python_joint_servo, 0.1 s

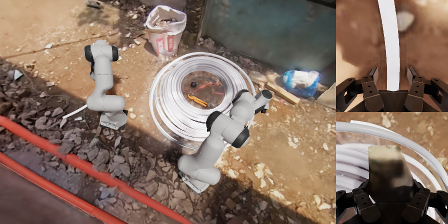R joints -64 26 -22 -112 14 135 -1, 612 -463 271, 1 0 -100, -89 -46 0, 69. L joints 96 51 20 -121 -47 161 22, 233 806 21, -6 -3 -100, 44 -90 0, 53. Camera -160 -254 1614, 29 20 -93, 58 -81 0
right.servo_j([-1.112, 0.458, -0.387, -1.948, 0.242, 2.363, -0.010])
right.gripper.move(0.069)
left.servo_j([1.673, 0.886, 0.352, -2.118, -0.820, 2.802, 0.388])
left.gripper.move(0.053)

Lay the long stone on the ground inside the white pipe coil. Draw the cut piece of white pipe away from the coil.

right.servo_j([-1.030, 0.473, -0.373, -1.911, 0.235, 2.343, 0.139])
right.gripper.move(0.029)
left.servo_j([1.645, 0.848, 0.384, -2.142, -0.807, 2.778, 0.376])
left.gripper.move(0.058)
